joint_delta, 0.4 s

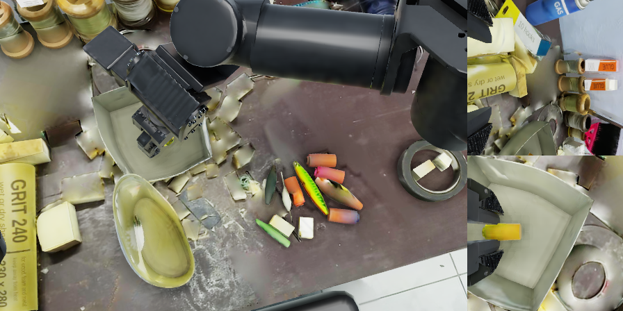R joints -82 -14 92 -74 -134 54 -54, 457 41 43, 17 13 -98, 54 -84 -2, 20. L joints 19 9 28 -154 -13 72 -55, 374 331 144, 79 -22 -57, -26 -96 0, 82. Camera 167 -3 767, 30 -8 -95, -26 -97 0

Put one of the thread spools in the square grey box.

R510507505510516495513489
